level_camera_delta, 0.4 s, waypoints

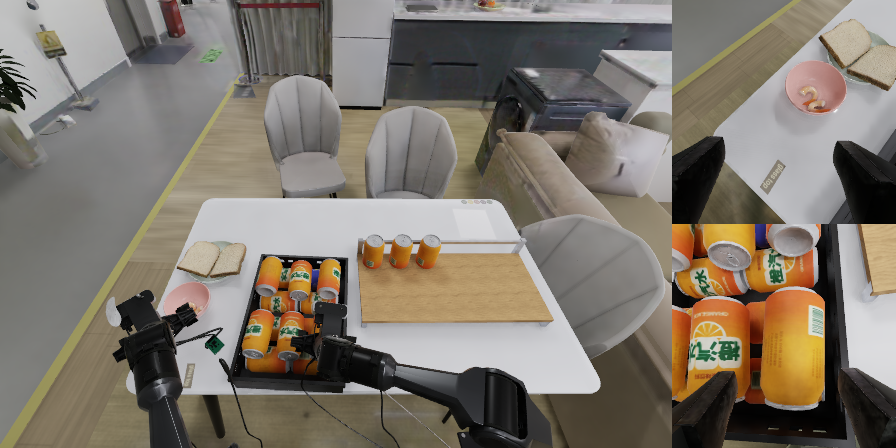R -25 740 336, -13 84 52, 98 19 -5, 74. L -385 666 328, -43 75 51, 77 1 64, 83. Camera 895, 1 71 70, 100 -1 0

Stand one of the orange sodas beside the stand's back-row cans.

R504520536498505497499 L500500500500500500500
